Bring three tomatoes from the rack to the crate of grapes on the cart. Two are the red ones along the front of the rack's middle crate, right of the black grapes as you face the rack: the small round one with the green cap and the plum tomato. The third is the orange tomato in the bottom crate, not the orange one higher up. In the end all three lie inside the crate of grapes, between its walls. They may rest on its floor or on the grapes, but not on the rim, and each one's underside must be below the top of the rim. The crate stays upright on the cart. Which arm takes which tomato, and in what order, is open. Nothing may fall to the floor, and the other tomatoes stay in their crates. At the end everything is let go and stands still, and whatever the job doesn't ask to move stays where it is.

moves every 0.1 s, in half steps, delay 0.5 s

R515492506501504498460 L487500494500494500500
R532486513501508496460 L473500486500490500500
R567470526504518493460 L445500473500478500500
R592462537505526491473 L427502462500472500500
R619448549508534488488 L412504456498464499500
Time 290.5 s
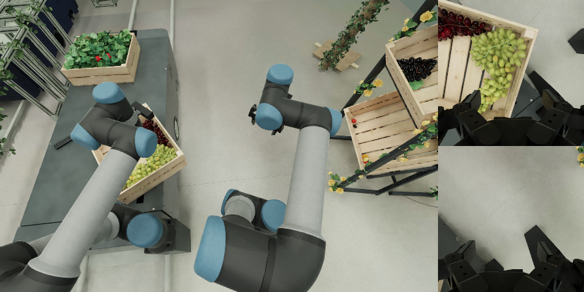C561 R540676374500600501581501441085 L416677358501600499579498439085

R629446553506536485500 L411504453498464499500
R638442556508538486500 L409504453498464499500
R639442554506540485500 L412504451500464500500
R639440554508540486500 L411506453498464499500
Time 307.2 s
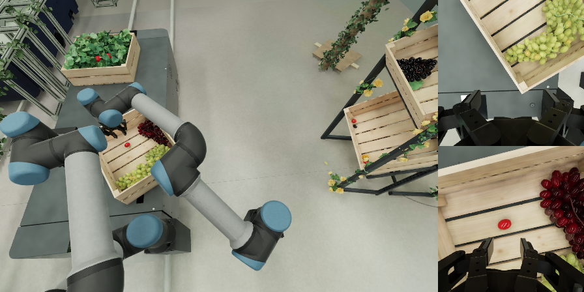C561 R359723400501600499593500537038 L363677333502600499600498508085

R537436502
R553416504
R583400508500506500500
R603402509502510501500
R627420512502516501500
R636436512502520501500
R646458512502526501500
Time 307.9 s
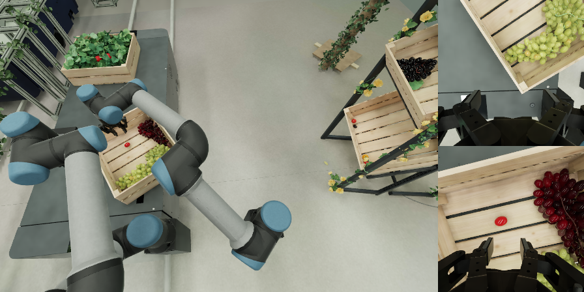C561 R363715400501600500593500537038 L363677333502600499600498508085

R650466513504528501500
R652474514504528499500
R651474516504528499500
R650474513502528499500
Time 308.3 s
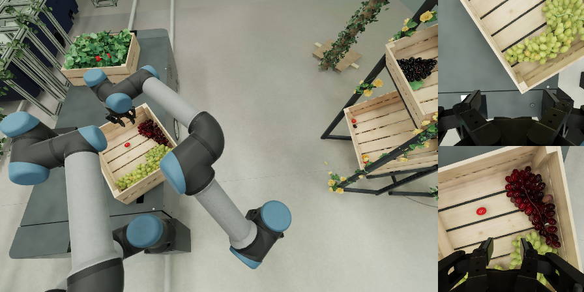C561 R383698402500600500595500531038 L363677333502600499600498508085

R652474514502528501500
R652472514502528499500
R651472516504528499500
R650470513505528497500
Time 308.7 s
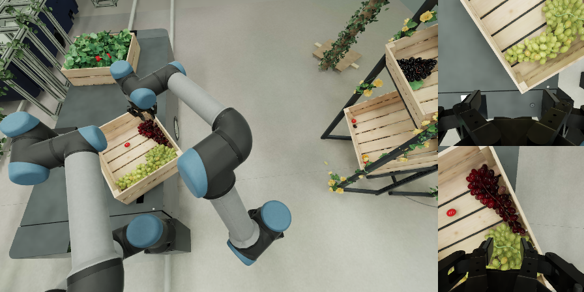C561 R407692404500600502599500516038 L363677333502600499600498508085

R650470513504528499500
R650468513503528497500
R650468513503528497500
R650468513503528495500
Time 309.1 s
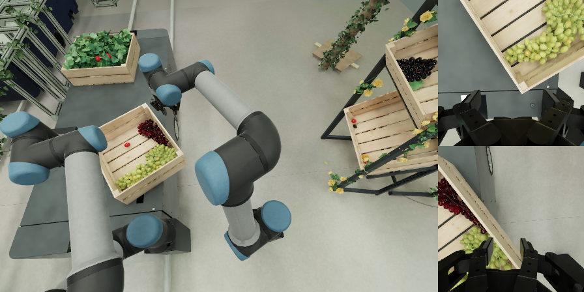C561 R438686407501600504600499496038 L363677333502600499600498508085

R650468511503530497500
R650466511503530495500
R650466511503530495500
R650466513503530495500
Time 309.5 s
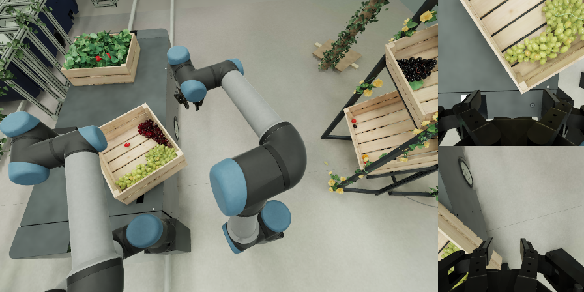C561 R465680410503600507598499478038 L363677333502600499600498508085

R650466513503532495500
R648466511503532495500
R650466511503532495500
R650466511503530495500
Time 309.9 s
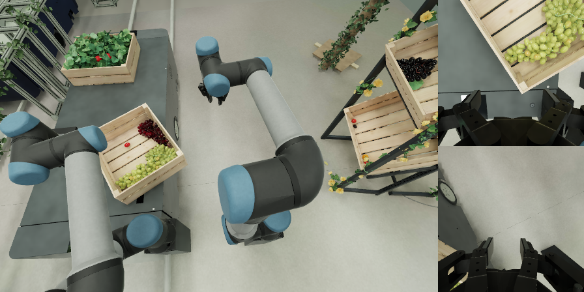C561 R493673412507599508592497460038 L363677333502600499600498508085

R650464513503530495500
R650462513503530495500
R650460513505532495500
R648462513505532495500
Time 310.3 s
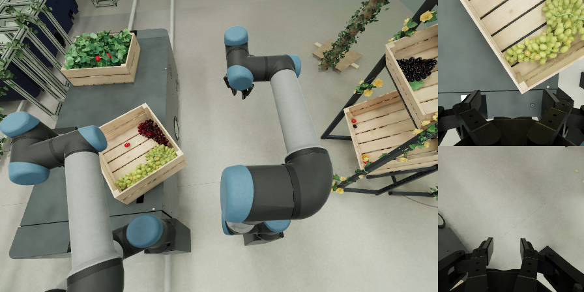C561 R520666415511599510582496443038 L363677333502600499600498508085

R650464513503532495500
R652464514503532495500
R652464514503530495500
R650464513505530495500
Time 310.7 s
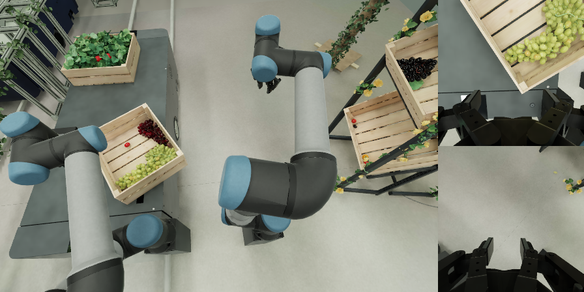C561 R548659417516598510569496428038 L363677333502600499600498508085

R649466515503530495500
R652468514503528495500
R654470512503526495500
R653472510505524495500
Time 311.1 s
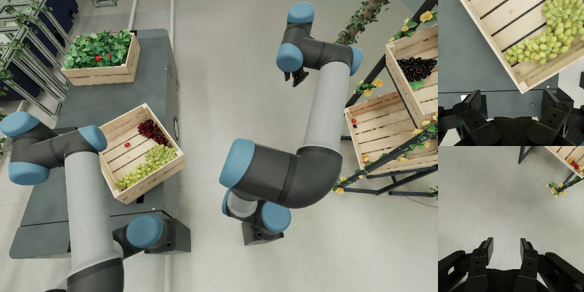C561 R571652419521597509555496417038 L363677333502600499600498508085

R653472510505524495500
R653476508505520495500
R656478507505518495500
R656482505507514496500
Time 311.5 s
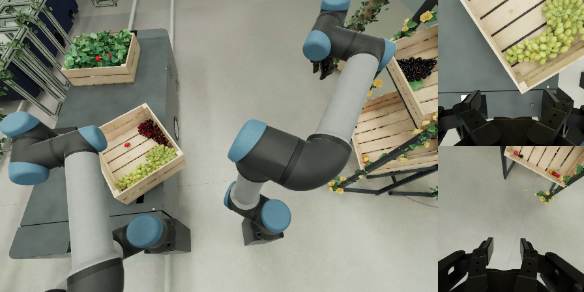C561 R602644421526596508536498407038 L363677333502600499600498508085

R656484505507514496500
R655490500510508494500
R656496497510502492500
R655504492510496492500
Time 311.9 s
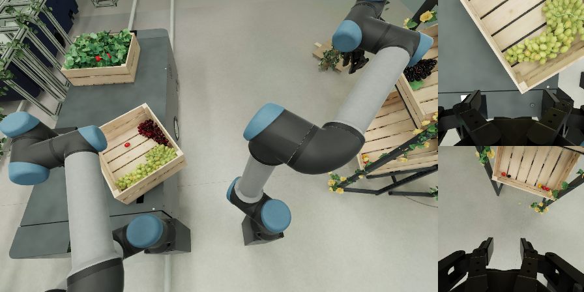C561 R630639422530595508523501403038 L363677333502600499600498508085

R657506493510494492500
R647526494510494492500
R638542494510494494500
R611568497505496495500
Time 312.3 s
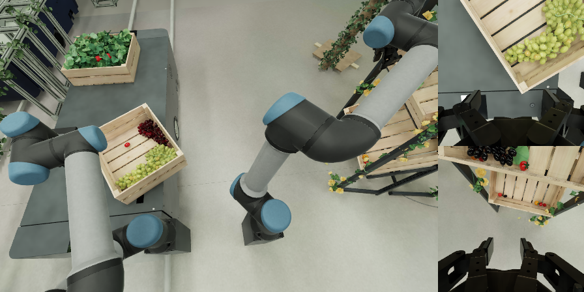C561 R658635422535593511516506401038 L363677333502600499600498508085

R593584500
R569598504
R563602505
R550598505
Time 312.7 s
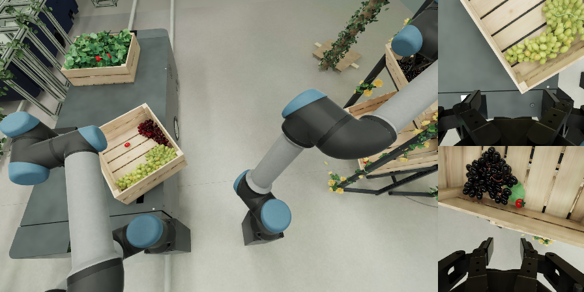C561 R682635421538591518519511403038 L363677333502600499600498508085

R546590504
R534570503
R526554503
R512534501
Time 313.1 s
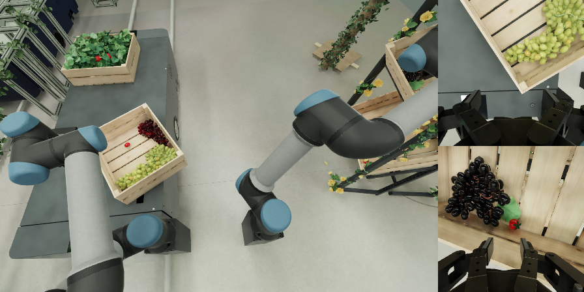C561 R701649420541589521521513403038 L363677333502600499600498508085

R506524502
R502516501
R502512501
R502512501
